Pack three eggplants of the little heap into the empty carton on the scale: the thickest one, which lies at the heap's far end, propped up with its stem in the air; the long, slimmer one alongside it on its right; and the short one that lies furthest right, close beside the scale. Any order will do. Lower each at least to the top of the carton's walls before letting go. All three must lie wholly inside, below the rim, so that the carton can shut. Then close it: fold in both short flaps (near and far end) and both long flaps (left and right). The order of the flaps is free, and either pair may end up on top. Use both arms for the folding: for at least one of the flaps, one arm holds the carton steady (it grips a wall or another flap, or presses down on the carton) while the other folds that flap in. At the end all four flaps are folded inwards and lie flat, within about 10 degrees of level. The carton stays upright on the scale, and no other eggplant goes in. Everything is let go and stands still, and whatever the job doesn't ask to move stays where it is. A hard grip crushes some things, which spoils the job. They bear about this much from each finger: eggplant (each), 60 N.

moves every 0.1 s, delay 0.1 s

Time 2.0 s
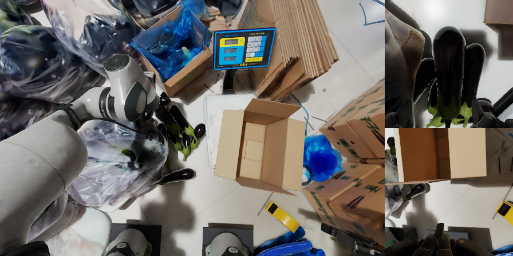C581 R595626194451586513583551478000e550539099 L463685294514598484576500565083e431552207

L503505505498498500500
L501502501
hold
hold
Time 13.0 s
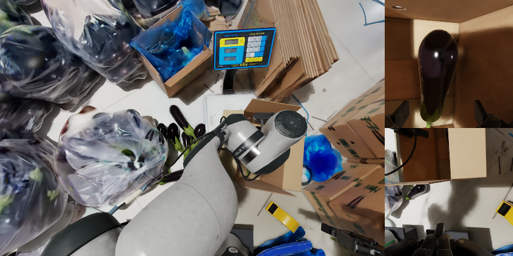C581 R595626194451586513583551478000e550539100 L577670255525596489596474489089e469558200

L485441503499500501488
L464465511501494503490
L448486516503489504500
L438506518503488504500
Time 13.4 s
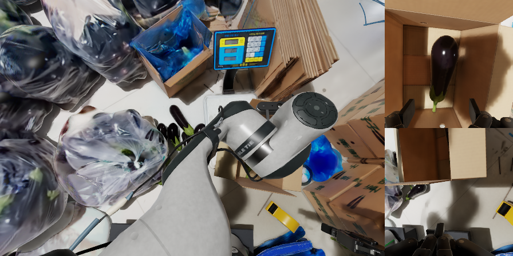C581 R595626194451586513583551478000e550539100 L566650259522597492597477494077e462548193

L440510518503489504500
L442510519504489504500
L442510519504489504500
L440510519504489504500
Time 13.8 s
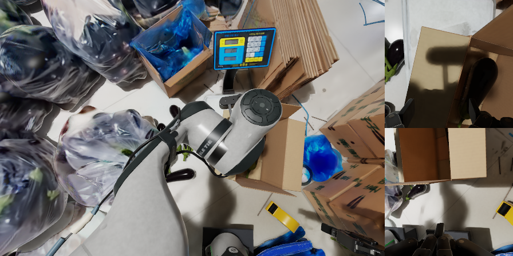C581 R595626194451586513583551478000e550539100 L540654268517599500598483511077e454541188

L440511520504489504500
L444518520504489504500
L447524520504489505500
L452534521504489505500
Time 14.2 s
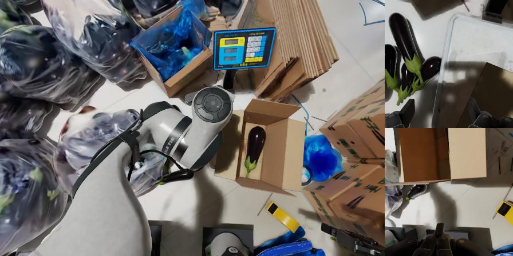C581 R595626194451586513583551478000e550539100 L515660278509599508596489527077e449538186

L457540522504489504500
L462547522504489504500
L465549523504489505500
L470548522504490505500
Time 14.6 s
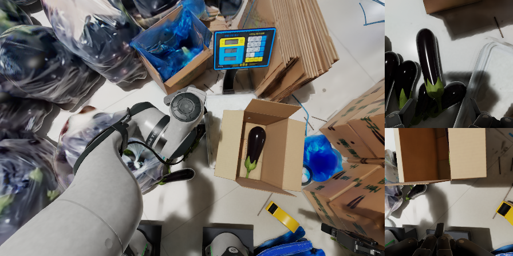C581 R595626194451586513583551478000e550539100 L496678287501599514590493542077e450543194

L470546522504490504500
L475537518503492503500
L481528515502494503500
L491514510502497502500
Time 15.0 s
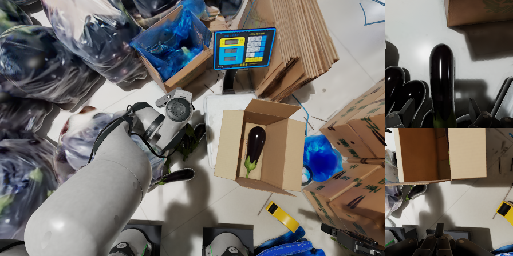C581 R595626194451586513583551478000e550539100 L484696294494598518584495554077e453553204

L496508506501499501500
L498503502
L498501502
L500500502
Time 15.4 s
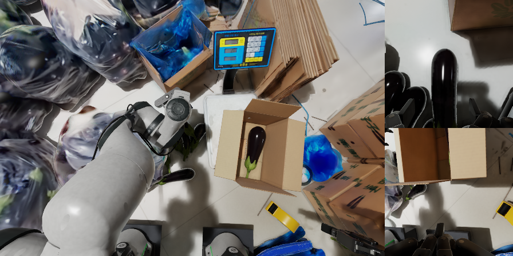C581 R595626194451586513583551478000e550539100 L482699296492598519583496555077e455555206

L501500502
L501500502
hold
hold
hold
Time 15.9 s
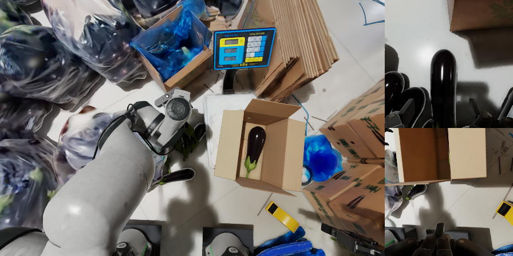C581 R595626194451586513583551478000e550539100 L482699296492598519583496555077e455556206

hold
L498511502
L497522504
L496537508
L497542510500501501500
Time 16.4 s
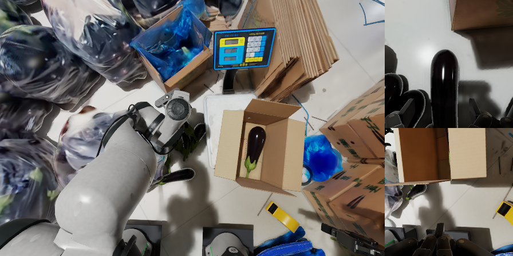C581 R595626194451586513583551478000e550539100 L481705297492598518583496555077e456560209

L497540510
L498535509
L498526507
L498520506
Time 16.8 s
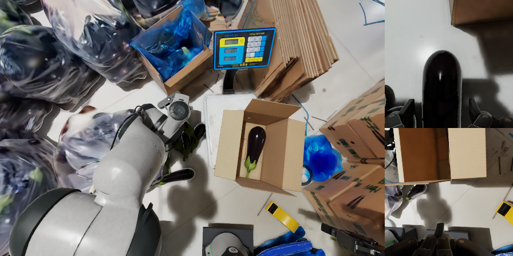C581 R595626194451586513583551478000e550539100 L480722300491598518584498555077e459572216

L499515505
L499515504
L499509503
L500503502
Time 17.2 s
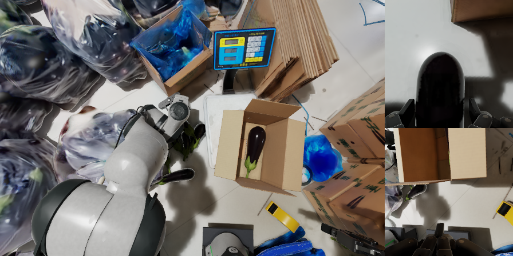C581 R595626194451586513583551478000e550539100 L479729302491598518584498555077e460578218

L501497501
hold
hold
hold
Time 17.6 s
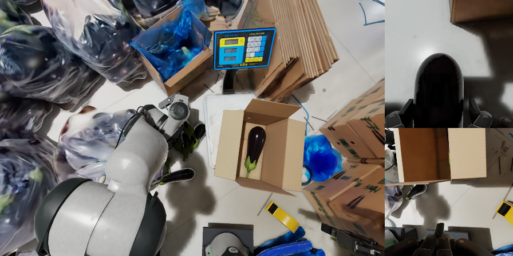C581 R595626194451586513583551478000e550539100 L480729302491598519584497555077e460579219

hold
L500500499500500499460
L500500499500500499460
L499500500501500500460
L500499501501500500460
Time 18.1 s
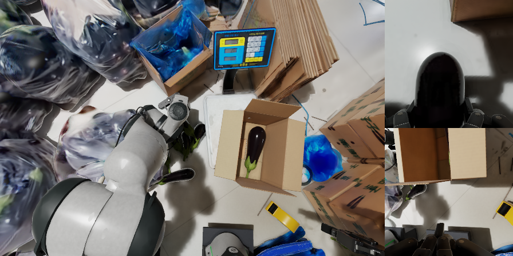C581 R595626194451586513583551478000e550539100 L479729302492598519584497555059e459579219

L501500501500500500460
L500501500500499500460
L500501500500499500460
L500500500500500500460
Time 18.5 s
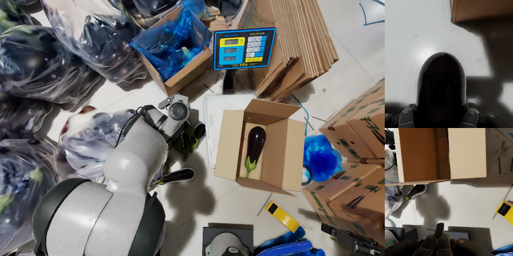C581 R595626194451586513583551478000e550539100 L479729302492598519583497555054e459578218

hold
L502489499
L505478498
L510462494
L512454491
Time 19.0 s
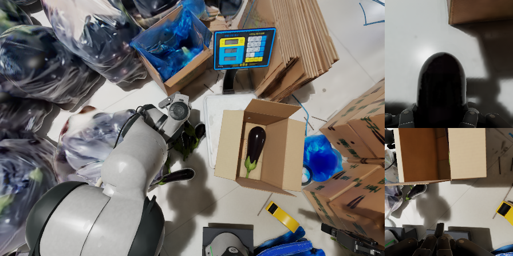C581 R595626194451586513583551478000e550539100 L481723302492598519584496555053e459574216

L516448488499505502490
L519445488499511504490
L523442486499513505490
L525442485499513505490
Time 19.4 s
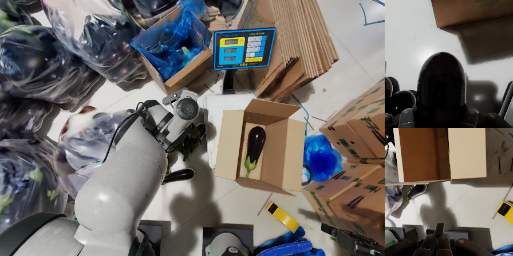C581 R595626194451586513583551478000e550539100 L489701298490598520589500545053e459559207

L525442485498513506490
L525441486498514506490
L528443486499514506490
L532446485499514505490
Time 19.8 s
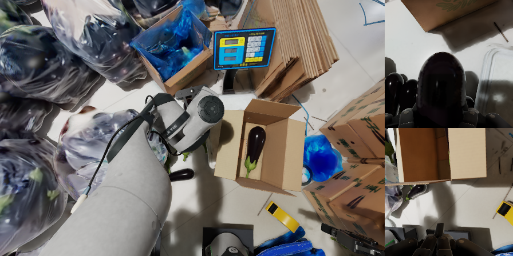C581 R595626194451586513583551478000e550539100 L500677291487597521596508526053e459547195

L538453483499514505490
L543456484498514506490
L548462484499514506490
L552467485499514506490
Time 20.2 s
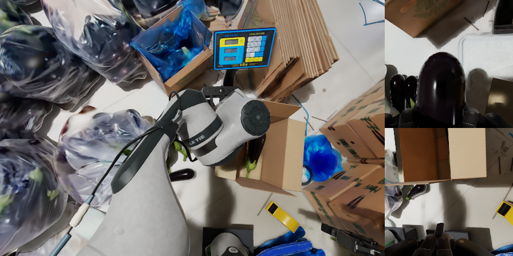C581 R595626194451586513583551478000e550539100 L518657284484596523599515504053e460542186

L554473484499514506490
L555477485498514506490
L558482487499510504490
L559486487500506503490
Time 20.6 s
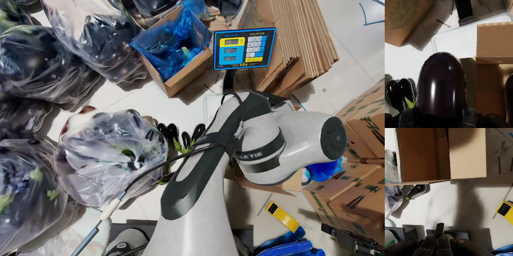C581 R595626194451586513583551478000e550539100 L542647275482595525596522483053e468544185

L552492489500502502490
L545495491
L528497497
L517497499
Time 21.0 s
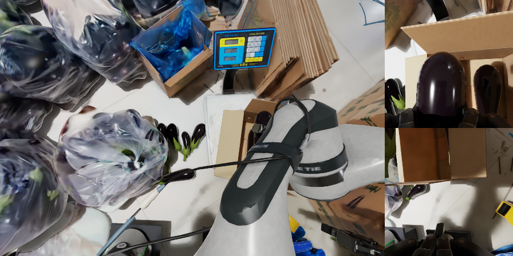C581 R595626194451586513583551478000e550539100 L563645269481595525595524480053e478553186

L505497500
L501497500
L498498500
L499498500
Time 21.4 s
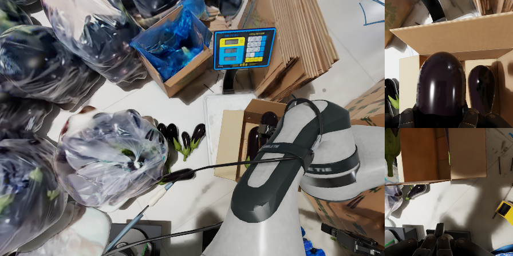C581 R595626194451586513583551478000e550539100 L566645269481595525595524480053e481555187

L499498500
L499497501
L499498500
L499498500
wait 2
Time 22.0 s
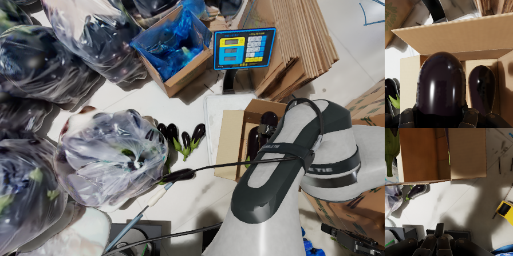C581 R595626194451586513583551478000e550539100 L566644269481595525595524480053e481555187

hold
L500510500
L500520500
L502534501
L502540501
L502541501
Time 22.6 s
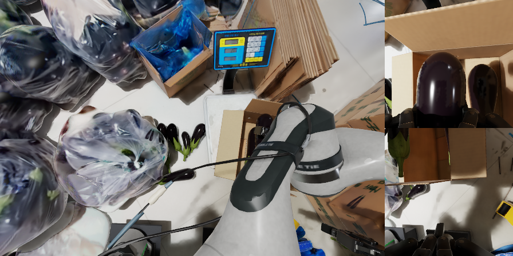C581 R595626194451586513583551478000e550539100 L565654268481595525595524480053e482557188

L501540501
L501539502
L501540502
L501532502
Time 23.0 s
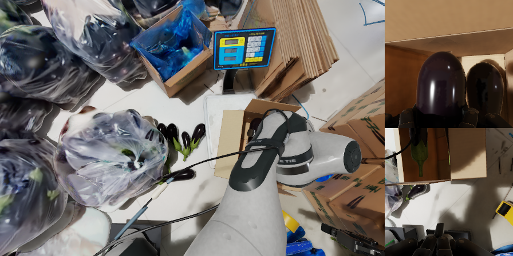C581 R595626194451586513583551478000e550539100 L565671268481595525595524480053e485563191

L501525501
L501517501
L501518501
L501518501
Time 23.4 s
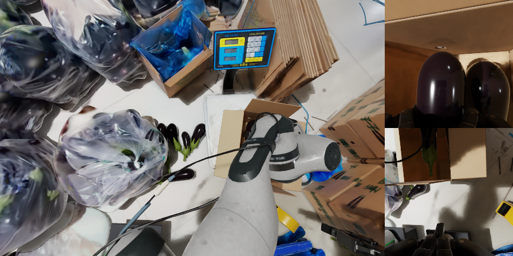C581 R595626194451586513583551478000e550539100 L565682268481595525595524480053e487567193

L501515502
L501507502501500500523
L501502502501500500523
L501499501500500500523
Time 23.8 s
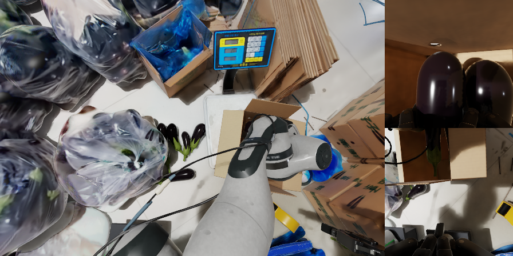C581 R595626194451586513583551478000e550539100 L565687268481595525595524480056e488570193

L501500500500500500517
L500501500500500500507
L500502499
hold
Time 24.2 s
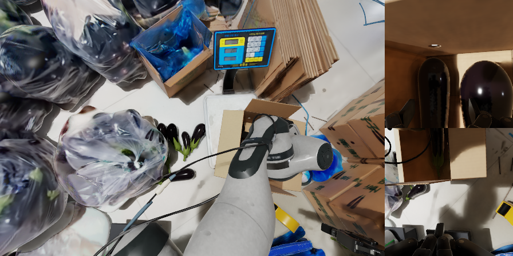C581 R595626194451586513583551478000e550539100 L566686269481595525595524480076e488570193

hold
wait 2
L500491500
L500482500
L499464500
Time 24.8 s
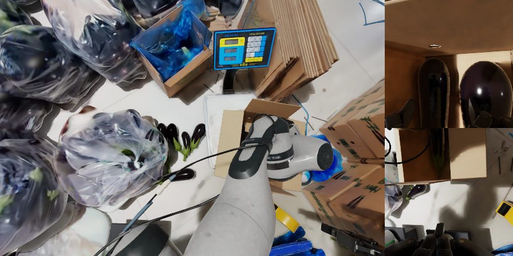C581 R595626194451586513583551478000e550539100 L566685269482595526595524480076e487569193

L498455499
L498445498
L497442498
L482448498498502499488
